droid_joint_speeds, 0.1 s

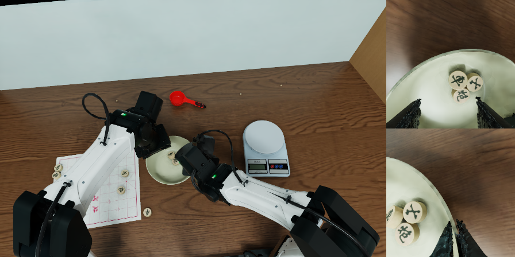R joints 44 90 47 -10 22 48, 321 -39 98, 66 10 -74, -13 -96 -25, 6. L joints -25 102 83 -55 3 -42, 353 76 141, 22 -15 -96, 27 -94 21, 39. Camera 23 -15 813, 50 -3 -87, -10 -99 -2

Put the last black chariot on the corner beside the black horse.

[0.00, 0.00, 0.00, 0.00, 0.00, 0.00, 1.00, -0.01, 0.04, -0.08, 0.12, -0.01, -0.03, 0.58]
